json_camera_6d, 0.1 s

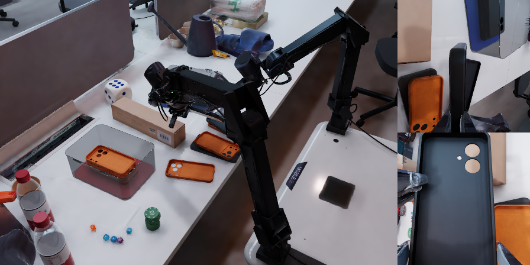R 45 -64 1188, -78 59 22, 37 15 92, 81. L -36 -82 1179, 22 14 97, 34 -94 6, 12. Camera 853, 0 -77 -63
{"right": {"position": [0.045, -0.064, 1.188], "rotation": [-0.502, -0.796, 0.337, 0.371, 0.153, 0.916], "gripper": 0.081}, "left": {"position": [-0.036, -0.082, 1.179], "rotation": [-0.913, -0.320, 0.252, 0.344, -0.937, 0.058], "gripper": 0.012}}

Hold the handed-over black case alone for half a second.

{"right": {"position": [0.046, -0.062, 1.188], "rotation": [-0.508, -0.793, 0.338, 0.370, 0.153, 0.916], "gripper": 0.068}, "left": {"position": [-0.034, -0.083, 1.182], "rotation": [-0.912, -0.317, 0.262, 0.339, -0.940, 0.045], "gripper": 0.000}}
